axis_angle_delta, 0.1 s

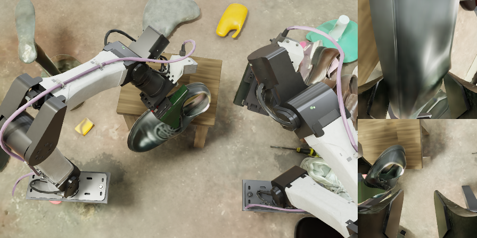R 193 -155 511, 57 14 -81, -15 -95 -27, 46. L 186 25 371, -19 -61 -77, -69 -48 54, 75. Camera -115 -15 1292, 30 2 -95, 5 -100 0

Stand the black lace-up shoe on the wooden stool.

right position: 2.1 3.2 -1.7; rotation: -0.02 0.06 -1.00 9.7; gripper: 4.1
left position: 2.0 -0.6 1.4; rotation: -0.57 0.81 0.11 13.6; gripper: 5.0
